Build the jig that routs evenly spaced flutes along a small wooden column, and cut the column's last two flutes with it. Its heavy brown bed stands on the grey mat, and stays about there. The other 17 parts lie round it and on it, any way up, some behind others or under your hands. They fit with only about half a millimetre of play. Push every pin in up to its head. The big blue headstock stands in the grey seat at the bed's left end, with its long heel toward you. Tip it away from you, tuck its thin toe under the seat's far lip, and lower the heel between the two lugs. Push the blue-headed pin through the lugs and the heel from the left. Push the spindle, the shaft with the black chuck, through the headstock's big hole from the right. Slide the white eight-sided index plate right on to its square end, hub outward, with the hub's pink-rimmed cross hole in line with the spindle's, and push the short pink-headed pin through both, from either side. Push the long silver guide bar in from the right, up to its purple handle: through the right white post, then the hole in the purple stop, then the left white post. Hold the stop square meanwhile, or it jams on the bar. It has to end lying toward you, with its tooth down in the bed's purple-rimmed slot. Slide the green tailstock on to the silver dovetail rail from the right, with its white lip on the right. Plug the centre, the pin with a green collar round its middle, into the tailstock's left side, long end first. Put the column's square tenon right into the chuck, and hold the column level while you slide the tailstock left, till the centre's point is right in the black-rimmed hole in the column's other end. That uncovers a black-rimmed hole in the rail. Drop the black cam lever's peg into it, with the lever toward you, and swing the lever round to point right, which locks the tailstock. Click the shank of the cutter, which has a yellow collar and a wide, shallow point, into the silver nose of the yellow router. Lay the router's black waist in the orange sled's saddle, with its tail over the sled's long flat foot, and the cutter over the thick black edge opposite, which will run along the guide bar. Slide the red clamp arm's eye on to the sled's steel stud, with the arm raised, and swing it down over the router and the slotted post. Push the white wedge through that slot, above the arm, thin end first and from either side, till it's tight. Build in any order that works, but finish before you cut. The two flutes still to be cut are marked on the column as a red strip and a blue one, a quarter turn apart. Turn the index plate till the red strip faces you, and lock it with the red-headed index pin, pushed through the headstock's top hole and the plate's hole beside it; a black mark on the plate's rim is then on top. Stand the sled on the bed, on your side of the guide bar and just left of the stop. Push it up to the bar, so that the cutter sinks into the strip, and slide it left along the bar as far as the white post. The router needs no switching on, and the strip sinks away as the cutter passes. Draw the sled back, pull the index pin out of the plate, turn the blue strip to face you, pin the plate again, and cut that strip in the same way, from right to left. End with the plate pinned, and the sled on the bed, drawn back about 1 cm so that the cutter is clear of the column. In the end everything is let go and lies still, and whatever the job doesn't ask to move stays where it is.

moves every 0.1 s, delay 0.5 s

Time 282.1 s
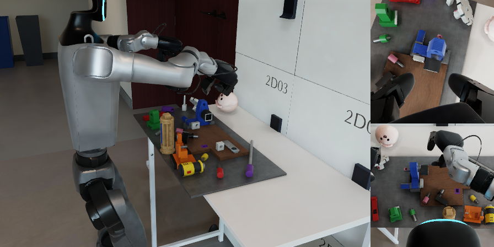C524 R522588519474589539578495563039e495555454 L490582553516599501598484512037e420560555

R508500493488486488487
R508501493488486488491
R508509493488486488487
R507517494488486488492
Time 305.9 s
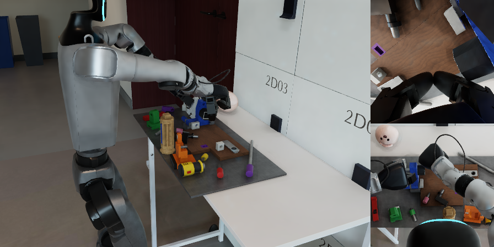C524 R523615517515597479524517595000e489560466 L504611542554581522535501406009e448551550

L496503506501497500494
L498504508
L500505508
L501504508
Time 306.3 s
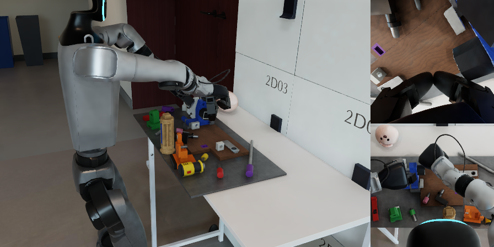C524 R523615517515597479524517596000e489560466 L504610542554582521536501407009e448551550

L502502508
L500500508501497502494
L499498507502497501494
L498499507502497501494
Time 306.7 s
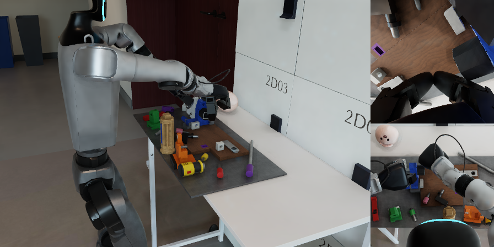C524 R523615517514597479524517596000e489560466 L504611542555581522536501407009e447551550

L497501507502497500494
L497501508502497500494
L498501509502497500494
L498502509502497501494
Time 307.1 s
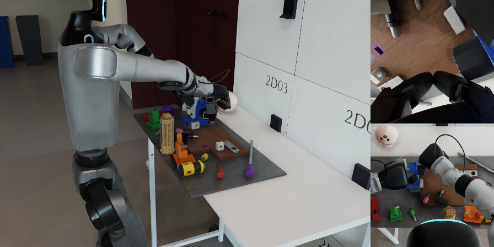C524 R523615517515597479524517595000e489560466 L505611542554582521535500406009e448551550

L498502509502497501494
L498502509502497501494
L498501508502497500494
L498501507
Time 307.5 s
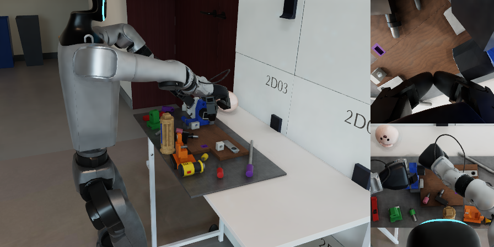C524 R523615517514597479524517596000e489560466 L505610541554582521535500406009e448551550

L499501505
L499501504
L499500503
L500500503
hold
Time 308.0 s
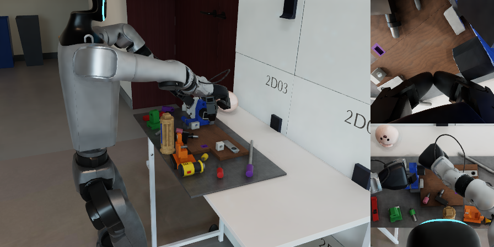C524 R523615518514597479524517596000e489560466 L504611542554581522536501407009e447551550

hold
hold
L500500499501499501494
L500500497502498502494
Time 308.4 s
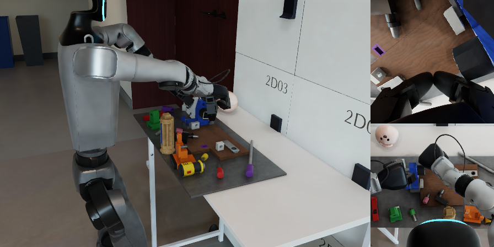C524 R523615518515597479524517596000e489560466 L504611543554581523537502407009e447551550

L500500496500498501494
L501500496498498500494
L501499495496501499494
L501500495495502499494
L501500495497504500494
L502500494500505501494
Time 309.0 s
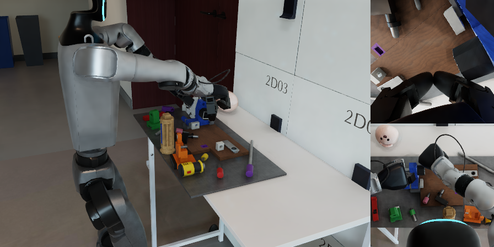C524 R523615518515597479524517596000e489560466 L504611543552581526539504408009e447551550

L502500492502503502494
L502500491503502502494
L503500489502500501494
L503500489500498500494
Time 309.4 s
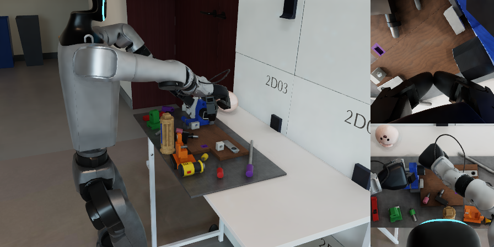C524 R523615518515597479524517596000e489560466 L504611543553581524539501408009e447551550

L503500489498500500494
L503499489496503499494
L503499489496504499494
L503500490497503500494
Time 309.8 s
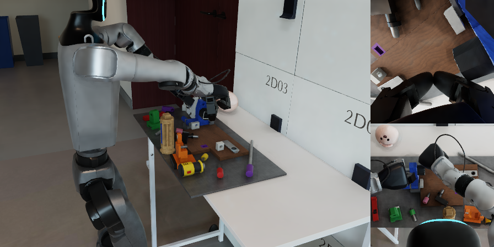C524 R523615517514597479524517595000e489560466 L504611543552582525539504408009e447550550

L503500489497503500494
L503500489498503500494
L503499490498503500494
L503500490498503500494
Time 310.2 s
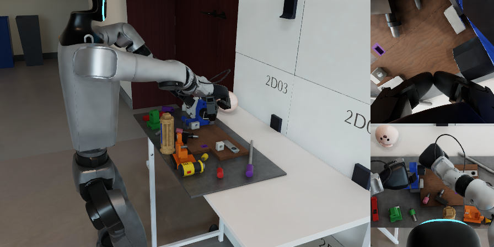C524 R524615517515597479524517595000e489560466 L504611543552581527541505409008e447550550

L503500489498503500494
L503499490498502500494
L503499490498502500494
L503500489498503500494
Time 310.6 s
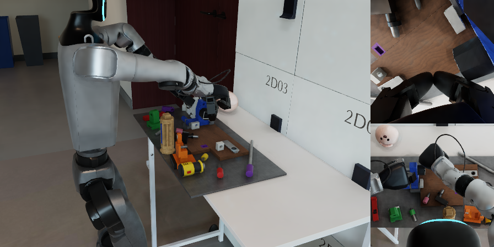C524 R524615517515597479524517595000e489560466 L504611543552581526540504409008e447550550

L503500489498503500494
L503499489498503500494
L503499490498502500494
L502499492499503500494
L501499495499505501494
L500499496500504502494
L500499498500504503494
L500499497499500502494
L501499495497497501494
L501499495495499498494
L500500495494502496494
L501500495498503496494
L501500494501502498494
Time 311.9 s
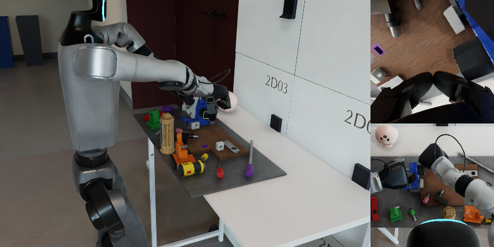C524 R523615518515597479524517596000e489560466 L504611543551582525538505408008e448550550

L501500493
L501500493
L501499494
L501499494
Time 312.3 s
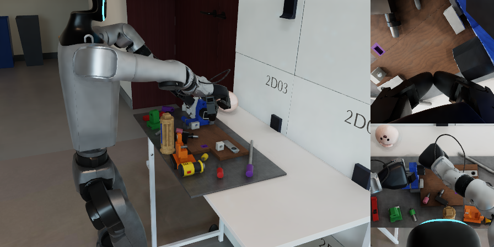C524 R523615518515597479524517596000e489560466 L504611543552582523540501408008e447551550

L501499494
L501499494
L501499494
L501499494
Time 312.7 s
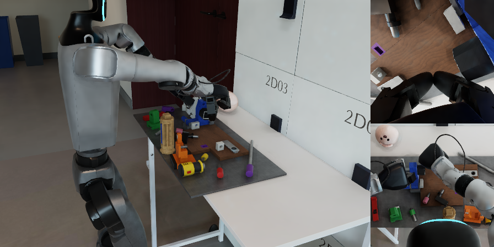C524 R524615517515597479524517595000e489560466 L504611543553581525540502408008e447551550

L501499494
L501499494
L501499494
L501500495
L500500498
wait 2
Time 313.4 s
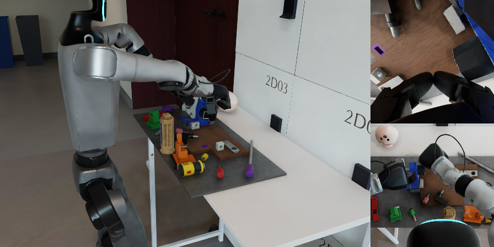C524 R524615517515597479524517595000e489560466 L504611543553581525540503408008e447551550

hold
hold
L500500500502499500494
L501500499503498501494
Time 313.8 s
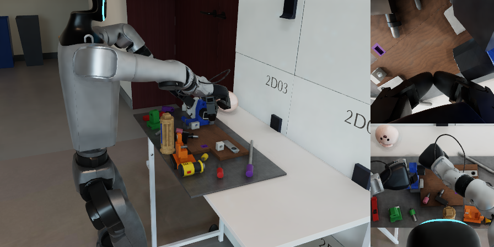C524 R523615517514597479524517595000e489560466 L504611541553581524539502408008e448551550

L501500498501498500494
L501500497498498499494
L502500497498500499494
L502500497499502499494
L501500497
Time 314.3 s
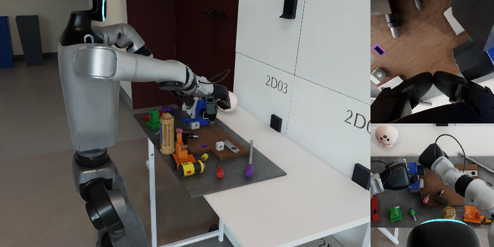C524 R523615517514597479524517596000e489560466 L504611541553581525539503408008e448551550

hold
hold
hold
L500501499502500495494
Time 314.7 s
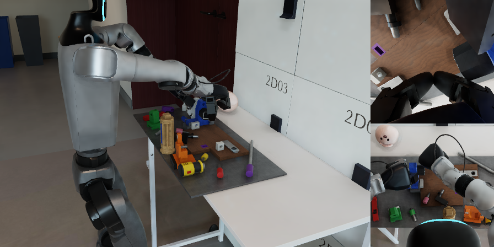C524 R523615517514597479524517596000e489560466 L505611540553581525539502408008e448551550

L499503499504500491494
L499503499506500487494
L499503499507500486494
L500502499505500490494
L500501500502499495494
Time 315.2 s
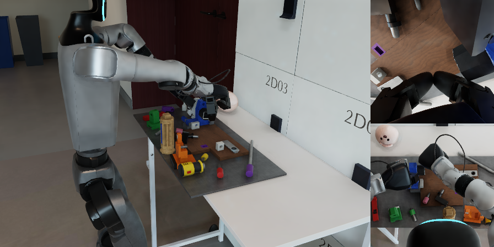C524 R523615517514597479524517596000e489560466 L505611540554581524538502408008e448551550

hold
hold
hold
hold
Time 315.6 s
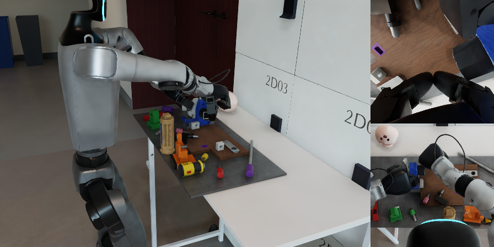C524 R523615517515597479524517595000e489560466 L505612540566570529538502407008e447554550

L500500500500500500519
L500500500500500500519
L500500500500500500514
L499502499500500501510
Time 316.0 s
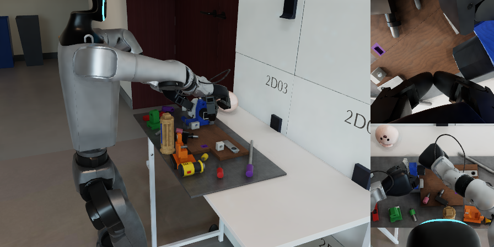C524 R523615517515597479524517595000e489560466 L505612540566569529538502408008e446555550

L499501499500500501508
L499501499500500501506
L499501499500501501505
L499501500500500501505
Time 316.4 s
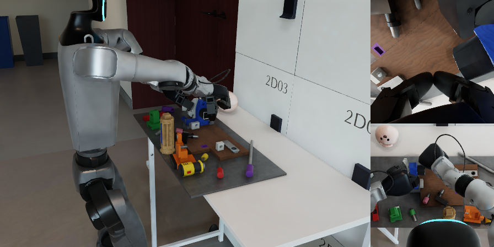C524 R523615517515597479524517595000e489560466 L505611540567568529539502408014e446556550

L499500500500500500505
L492491497500500500505
L484482494
L486469501498495498496
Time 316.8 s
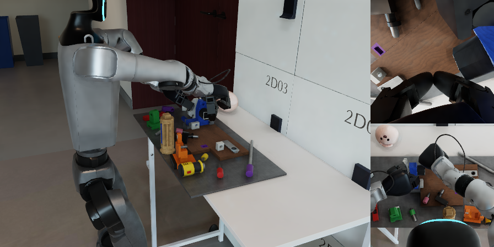C524 R523615517515597479524517595000e489560466 L505612540566569530539502408018e446555550

L491462507494491497500
L498467517492486496492
L502476521490483496494
L505488523489481495491
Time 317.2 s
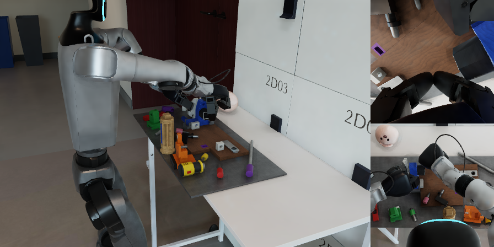C524 R523615517515597479524517595000e489560466 L503609540566569531540503408019e444553551

L506494527489480494493
L506507527490481493489
L507514527492482493493
L507521521494486494500
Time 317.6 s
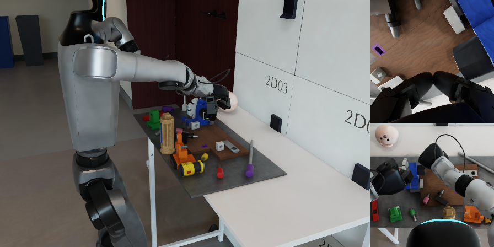C524 R523615517515597479524517595000e489560466 L501598544565568535550496414016e438546554

L506520518496489495500
L504518514498492496500
L503513512499494496500
L502511510499495497500
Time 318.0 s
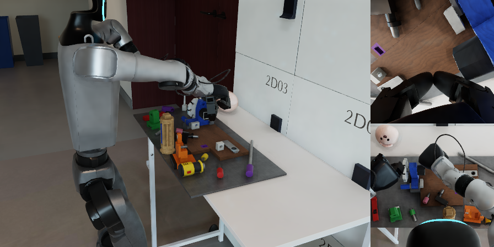C524 R523615517515597479524517595000e489560466 L502599552560569540567483428001e437549554

L502507507499496498500
L502506504499497498500
L502506501
L502507499
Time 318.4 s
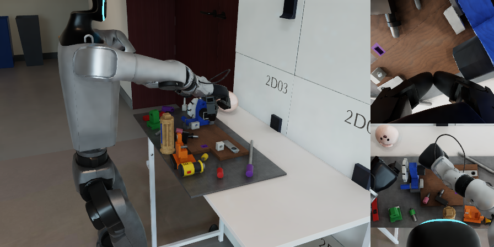C524 R523615517515597479524517595000e489560466 L503607557558569543574477437000e440557553

L502507500
L501508500
L501506501
L500503501
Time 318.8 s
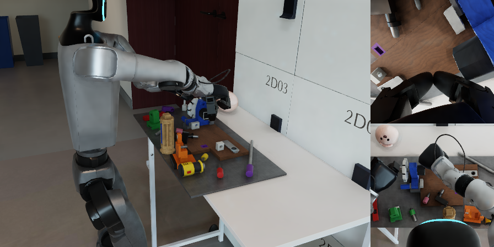C524 R523615517515597479524517595000e489560466 L504610558558569544576475440000e441561551

L500501502
hold
hold
hold
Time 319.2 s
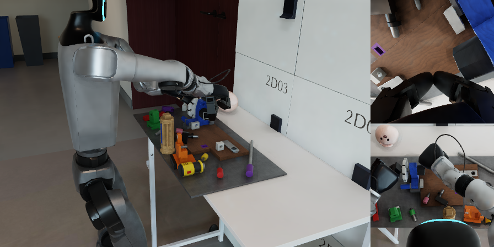C524 R523615517515597479524517595000e489560466 L504613557558569544576474440000e442563550

hold
hold
hold
L501500497500499500500
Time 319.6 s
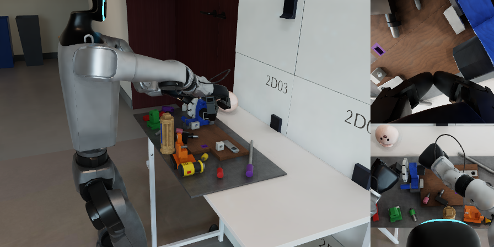C524 R523615517515597479524517595000e489560466 L505613557558568544576474440000e442564550

L502500495
L503501493
L504500492
L504500491
L505500490
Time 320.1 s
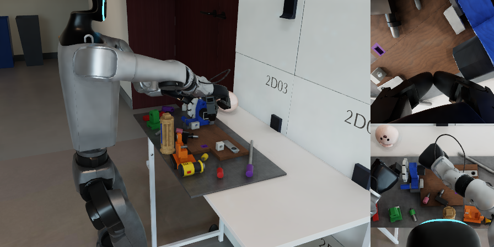C524 R523615517515597479524517595000e489560466 L505613557558568545576474440000e442564550

L505500490
L505500490
L503500493
L502500494
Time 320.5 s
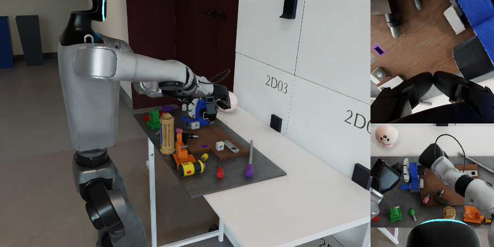C524 R523615517514597479524517595000e489560466 L505613556558568546577474442000e443564549

L502500494
L502500494
L502500495
L502500495
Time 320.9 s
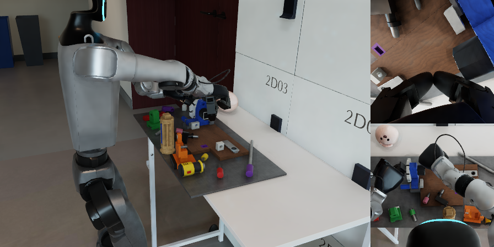C524 R523615517514597479524517595000e489560466 L507613554557567547577474442000e444565549

L502500494
L501500495
L501501495
L501501495
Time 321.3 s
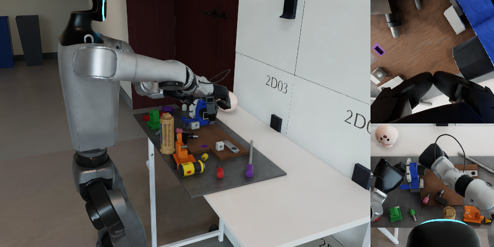C524 R523615517514597479524517595000e489560466 L507613554557567547578474443000e444565549

L501500496
L501500497
L501501497
L501501497
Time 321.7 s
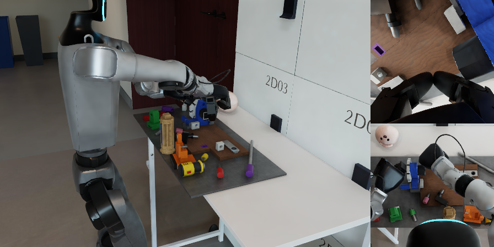C524 R523615517514597479524517595000e490560465 L507613554557567547578475443000e444564549

L500500498
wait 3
R503496491 L496495503500502501514
R506493481500501500500 L493490508500503502506
R506484471500507501500 L491487500501508505508
R506477468500513502500 L491483494502510506508
R504475471501514503500 L491484491502510507507
R501474473501514504500 L488489493502508509512
R502472471501516504500 L489491492503509509512
R503473472501515503500 L490492494503508508510
